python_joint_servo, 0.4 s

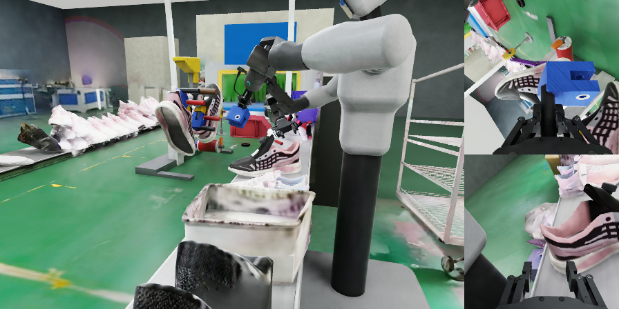R joints 38 54 -65 -97 56 9 68, 258 -35 116, -34 92 -19, 89 25 -37, 42. L joints -86 82 89 -121 40 -34 -9, 402 119 239, 41 -77 -49, 30 62 -73, 17. Camera 146 1144 328, 27 -93 -25, -96 -28 1
right.servo_j([0.671, 0.948, -1.143, -1.690, 0.982, 0.161, 1.185])
right.gripper.move(0.042)
left.servo_j([-1.493, 1.434, 1.559, -2.116, 0.698, -0.591, -0.159])
left.gripper.move(0.017)

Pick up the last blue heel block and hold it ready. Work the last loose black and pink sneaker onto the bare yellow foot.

right.servo_j([0.787, 0.804, -1.141, -1.618, 0.791, -0.001, 1.355])
right.gripper.move(0.041)
left.servo_j([-1.491, 1.510, 1.564, -2.013, 0.242, -0.581, -0.301])
left.gripper.move(0.000)
